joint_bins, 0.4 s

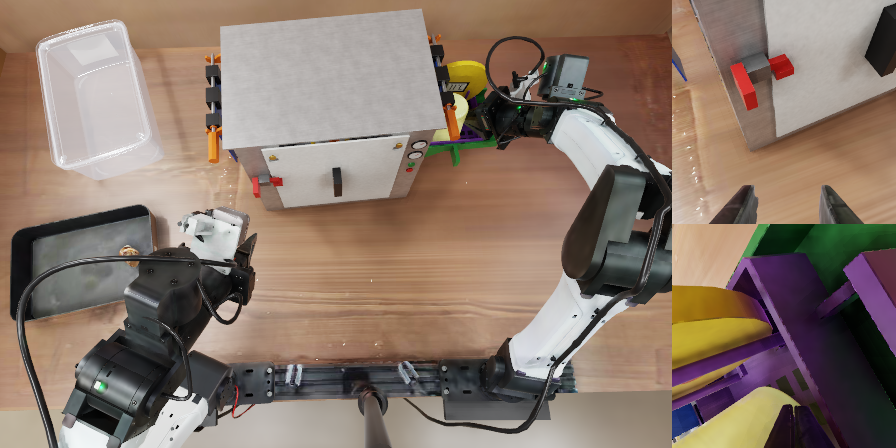R joints -10 119 84 -24 -40 41, 498 -234 97, 50 56 -66, -42 -51 -75, 0. L joints -25 33 40 -43 -3 -1, 216 169 231, 76 -28 -58, -35 -94 -1, 26. Camera 64 30 783, 30 0 -96, -2 -100 -1

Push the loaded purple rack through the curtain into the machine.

123 123 138 116 127 123 0 128 128 128 128 128 128 69
